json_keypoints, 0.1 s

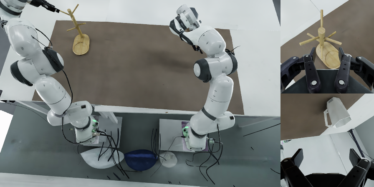R 524 -451 207, -56 -67 -49, 56 -74 37, 88. L 663 606 360, 38 -43 -82, -64 -76 10, 53. Camera -212 0 1186, 35 1 -94, 6 -100 1
{"right": {"points": [591.5, -371.0, 266.1, 494.3, -411.0, 187.0, 554.5, -491.0, 226.8]}, "left": {"points": [617.4, 657.8, 458.4, 640.0, 578.2, 364.2, 686.7, 634.0, 356.6]}}

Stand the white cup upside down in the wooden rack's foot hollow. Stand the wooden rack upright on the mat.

{"right": {"points": [595.5, -404.1, 241.6, 491.6, -434.8, 166.9, 551.4, -519.4, 196.2]}, "left": {"points": [631.1, 678.4, 458.2, 652.8, 593.2, 368.7, 704.5, 644.4, 362.4]}}
